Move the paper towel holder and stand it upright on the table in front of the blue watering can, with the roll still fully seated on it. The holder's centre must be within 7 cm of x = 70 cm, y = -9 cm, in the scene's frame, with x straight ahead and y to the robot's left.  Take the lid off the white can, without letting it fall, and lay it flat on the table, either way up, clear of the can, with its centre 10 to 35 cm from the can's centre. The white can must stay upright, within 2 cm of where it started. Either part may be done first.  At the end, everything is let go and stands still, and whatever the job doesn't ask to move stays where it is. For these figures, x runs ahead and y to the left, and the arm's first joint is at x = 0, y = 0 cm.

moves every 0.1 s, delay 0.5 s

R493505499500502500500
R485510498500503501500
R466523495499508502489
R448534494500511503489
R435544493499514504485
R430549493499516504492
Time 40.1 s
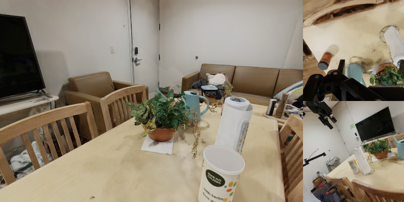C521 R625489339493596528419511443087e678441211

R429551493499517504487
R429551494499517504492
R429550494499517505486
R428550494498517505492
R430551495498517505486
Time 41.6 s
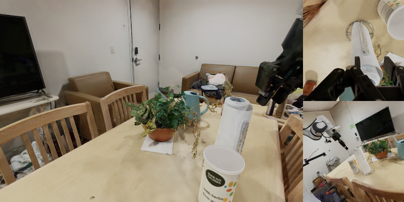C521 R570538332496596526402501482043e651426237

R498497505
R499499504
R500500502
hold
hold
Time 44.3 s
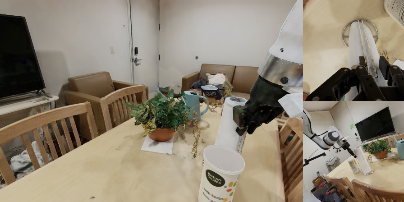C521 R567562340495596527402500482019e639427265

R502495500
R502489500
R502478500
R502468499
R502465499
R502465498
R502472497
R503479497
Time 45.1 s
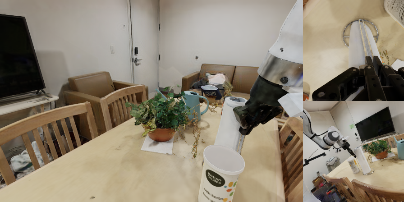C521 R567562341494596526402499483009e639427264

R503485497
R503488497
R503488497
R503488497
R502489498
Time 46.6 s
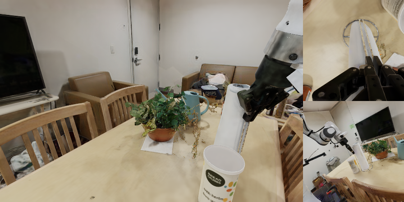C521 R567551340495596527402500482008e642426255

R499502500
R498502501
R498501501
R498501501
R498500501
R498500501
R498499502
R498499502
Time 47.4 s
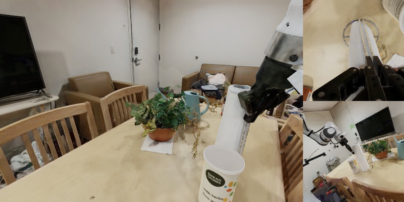C521 R568552340495596527402500482008e642426255

R498499506
R499499510
R500499522
R501500533
R503500548
R503502559
R503503566
R502504569
R501504569
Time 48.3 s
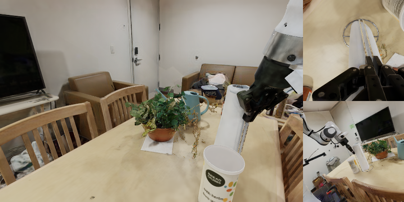C521 R568552343495596527402500483008e641426258

R501504569
R501504567
R502504565
R502507554499499497491
R502510545499499497491
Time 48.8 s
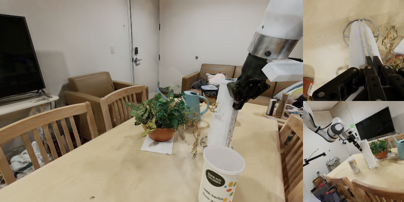C521 R570551365494596528401498483008e640429271

R501517529499499497491
R500523518499499497491
R501524508499499497491
R500523503
R499516500
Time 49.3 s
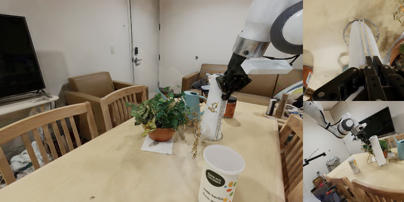C521 R571553386493596528402498483008e638434285

R499511499
R498505500
R499503500
R500503500502501499535
R500503500502501499535
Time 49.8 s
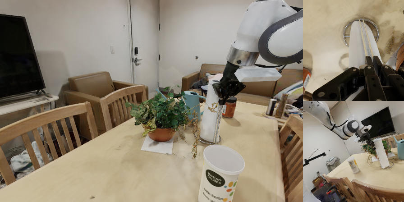C521 R572560389494597525402499481008e637438292

R500503500502501499534
R501504498500501499524
R501504497500501500515
R502504497499501500505
R502503498
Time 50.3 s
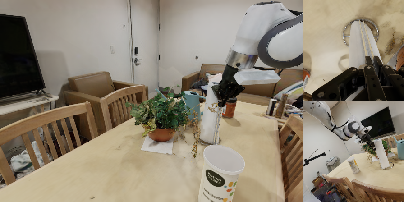C521 R572562389494596526402499481014e636439293

R501502498
R501501498
hold
hold
hold
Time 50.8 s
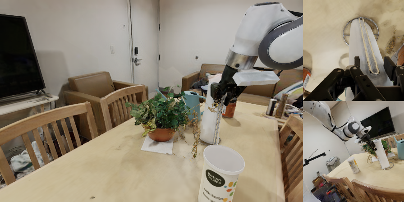C521 R572562389495596527402500482044e636439293

R501491495
R502483491
R504462480
R506443469
R504435455499498499500
R504434446498496497500
R492455436494490495513
R481475430490484494513
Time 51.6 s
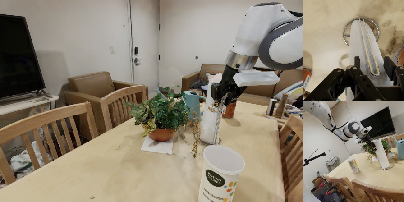C521 R571560389494596528401499483044e637437290

R468495426488479493521
R459507426486477493511
R455512427486476493521
R452513429485476493512
R452518435486478494519
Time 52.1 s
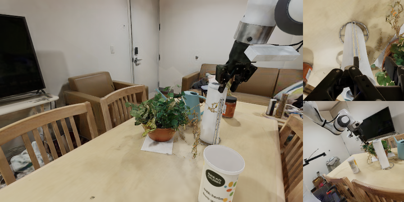C521 R567541373494597525403500477056e638430275

R451523441486479495510
R457532453489485497508
R464538463491491499500
R474534476494495499500
R480526487497498500500
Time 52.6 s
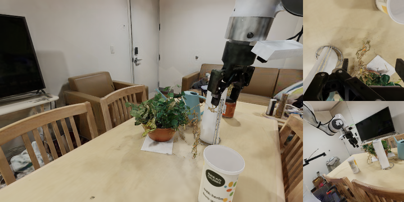C521 R552545348498599511411503454078e636429270

R485514496
R488505501
R490499503
R491497504
R492497503
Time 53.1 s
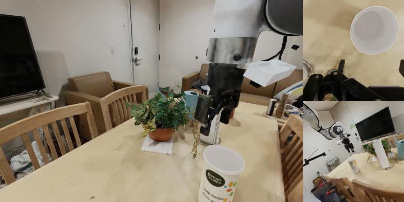C521 R540558330501600500419501441087e630433276

R492497503
R493498502
R495500500
R498501499
hold
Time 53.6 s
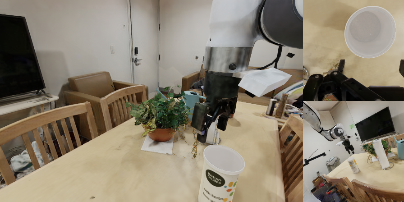C521 R539560330500600500419500441087e628434278

hold
R502499500
R502498500
R502499500
R502499499
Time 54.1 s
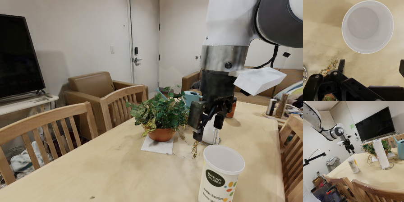C521 R537560331500600500419500441087e628434279

R502499499
R502499500
R502499500
R502499500
hold
R501506502
R501513504
R501520504
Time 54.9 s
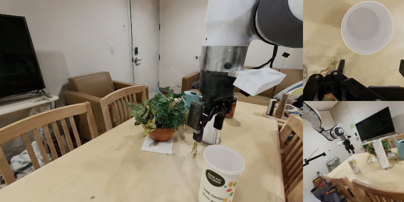C521 R537560330500600500419500441087e627435280

R500526503
R499530503
R497531503
R496524503
R496522502
R496519501
R496516500
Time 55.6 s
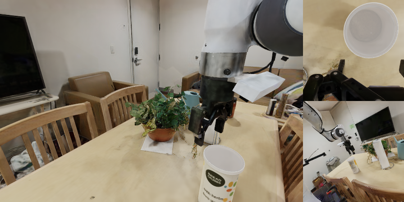C521 R538564331502600500419502441087e626436282

R497512498
R499508496
R501506494
R503505493
R505504492
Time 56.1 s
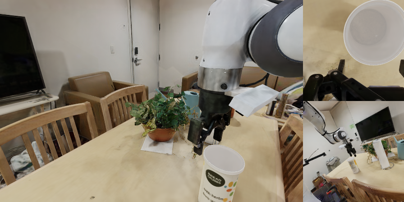C521 R539571331502600499419501441087e625438285

R506502492
R505500494502500503500
R504499495502500503500
R503498496502500502500
R503498496
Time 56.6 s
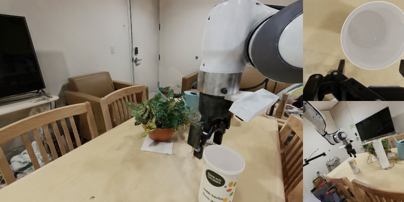C521 R539572330502600498419501441087e624439286

R502499496
R503499497
R502499498
R502499499
hold
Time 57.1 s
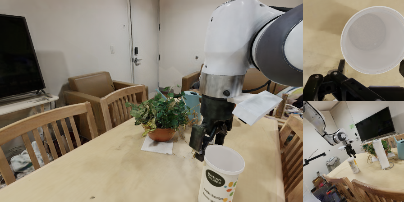C521 R539573329502600499420501440087e624438285

hold
hold
R498501500
R498501500
R499501500
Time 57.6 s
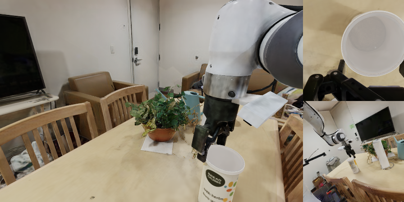C521 R540572328501600501420501441087e625437283

R499501501
R499501501
R499501501
R499501501499500500460
R499502501499500500460
R499502500499499500460
R499502500500499500460
R499499500500499500460
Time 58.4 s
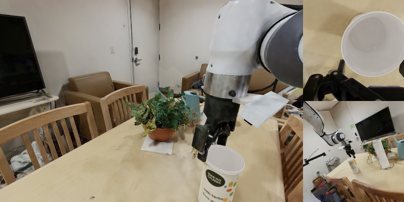C521 R540572328500600500419501441087e625437283

R499495500
R499486500
R499476500
R500472500
R502471499
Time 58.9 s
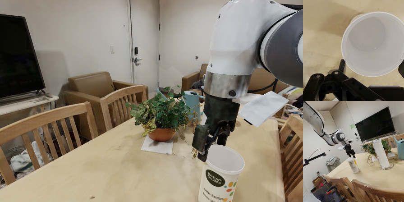C521 R540572328500600500419500441085e625437283

R504478498
R505485497
R505490497
R505493497
R505494497
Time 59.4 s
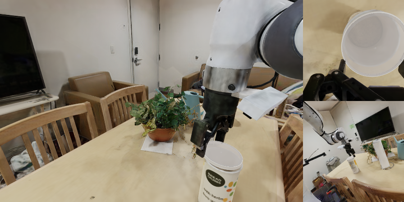C521 R539568329498600500419499441085e626436281

R504494498
R503495500
R502497500
R501499501
hold
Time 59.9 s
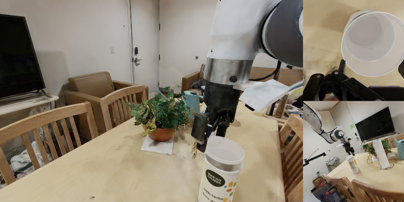C521 R539565328499600500420500441085e627435279

hold
hold
hold
R507501505
R514501510
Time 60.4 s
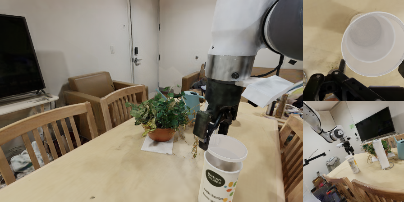C521 R540564328500600500420501441085e628434279

R534501524
R552501536
R565503544
R570504546
R560516539
R549528531
R531548519502500502490
R517565511
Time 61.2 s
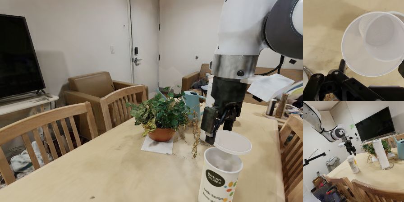C521 R551564337501600498420500440085e631434280

R506582506
R499592504
R495590503
R493583503
R492564506
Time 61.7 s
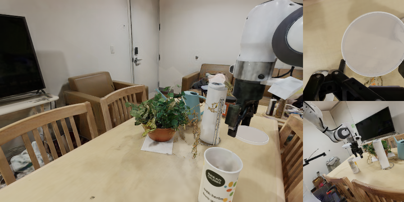C521 R571573349501600498419500441085e634435285

R491548508503501501490
R492534509503501501490
R493527508504500501490
R494523507504500501490
R495521505503500500490
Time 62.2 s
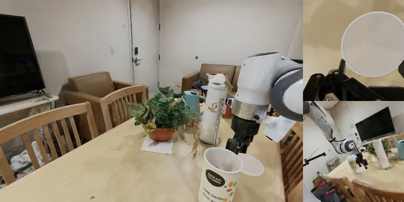C521 R572602348501600497420499440085e628446299

R495517504503501500490
R495513505503501500490
R495510505503501501490
R496509505503500501490
R497508504503500501490
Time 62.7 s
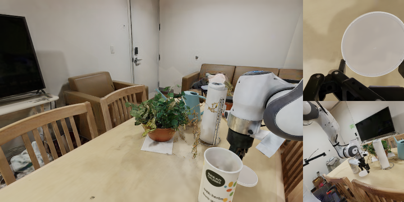C521 R572610349500600497420499440085e624453305

R497508504503500501490
R498508502
R498506501
R498503501
hold
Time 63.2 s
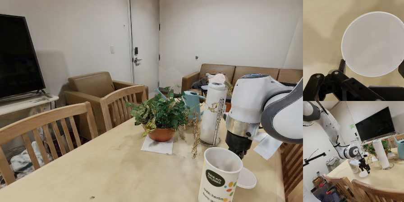C521 R571611349500600498420499440085e622455306

hold
R501498501
hold
R501499499
R501499499
